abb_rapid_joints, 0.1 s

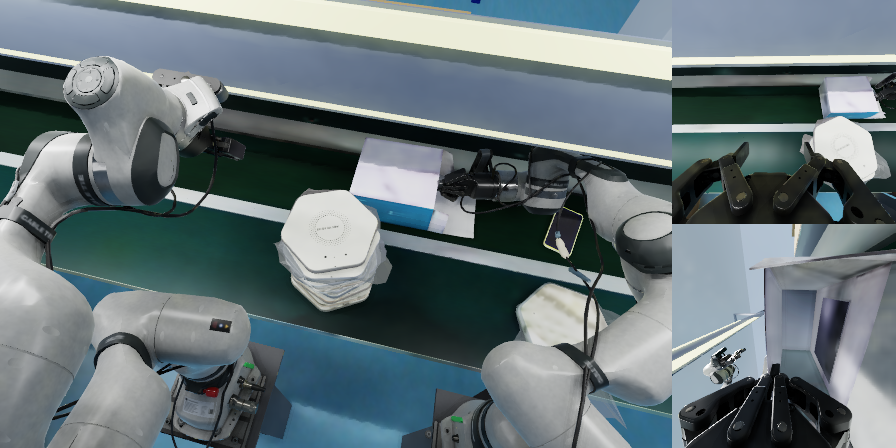R joints -42 75 46 -86 34 102 -42, 589 -110 108, -22 98 0, -1 0 -100, 3. L joints 8 -64 4 -163 -2 128 11, 348 359 394, 49 -1 -87, -1 -100 0, 89. Camera -116 1 1003, 50 12 -86, 23 -97 0
T_ROB_R: MoveAbsJ [-42.3,74.6,46.0,-86.3,34.3,101.9,-42.1], vmax, fine, tool0;
T_ROB_R: g_MoveTo 3.1;
T_ROB_L: MoveAbsJ [7.5,-64.2,4.2,-163.4,-1.7,127.5,11.0], vmax, fine, tool0;
T_ROB_L: g_MoveTo 88.6;

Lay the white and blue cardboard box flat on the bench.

T_ROB_R: MoveAbsJ [-42.2,74.3,45.8,-86.7,34.5,101.6,-42.1], vmax, fine, tool0;
T_ROB_R: g_MoveTo 0.0;
T_ROB_L: g_MoveTo 89.2;
